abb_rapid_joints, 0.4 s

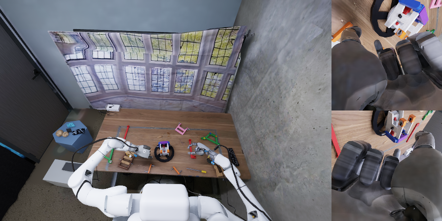R joints -98 -63 28 -127 34 -6 25, 406 -186 228, -14 83 -54, -93 8 36, 43, tips -57 -142 233, -53 -194 234, -23 -147 130, -4 -151 127, 16 -156 123. L joints 28 70 32 -111 78 -65 25, 387 153 142, 40 -11 -91, 4 -99 13, 34, tips -70 145 224, -69 189 224, -30 149 127, -9 149 125, 11 154 120. Camera -87 5 1293, 65 0 -76, 2 -100 1
T_ROB_R: MoveAbsJ [-97.7,-63.0,27.7,-127.2,33.6,-6.4,25.1], vmax, fine, tool0;
T_ROB_R: g_MoveTo 43.2;
T_ROB_R: Set_thumb [-56.7,-142.2,233.5];
T_ROB_R: Set_index [-52.6,-193.8,233.5];
T_ROB_R: Set_middle [-22.7,-147.1,130.1];
T_ROB_R: Set_ring [-4.3,-151.2,127.4];
T_ROB_R: Set_little [15.7,-155.9,123.4];
T_ROB_L: MoveAbsJ [28.4,69.8,32.3,-110.8,78.5,-65.5,25.3], vmax, fine, tool0;
T_ROB_L: g_MoveTo 34.2;
T_ROB_L: Set_thumb [-69.6,144.6,223.5];
T_ROB_L: Set_index [-69.4,188.9,223.9];
T_ROB_L: Set_middle [-30.1,148.9,127.2];
T_ROB_L: Set_ring [-9.2,149.2,124.9];
T_ROB_L: Set_little [10.5,154.3,120.2];

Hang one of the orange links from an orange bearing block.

T_ROB_R: MoveAbsJ [-95.8,-64.8,28.2,-128.6,42.6,-17.6,24.4], vmax, fine, tool0;
T_ROB_R: g_MoveTo 45.9;
T_ROB_R: Set_thumb [-56.5,-142.5,233.4];
T_ROB_R: Set_index [-52.5,-193.4,233.5];
T_ROB_R: Set_ring [-4.2,-151.2,127.5];
T_ROB_L: MoveAbsJ [35.0,73.4,33.5,-121.3,91.5,-60.1,30.9], vmax, fine, tool0;
T_ROB_L: g_MoveTo 34.1;
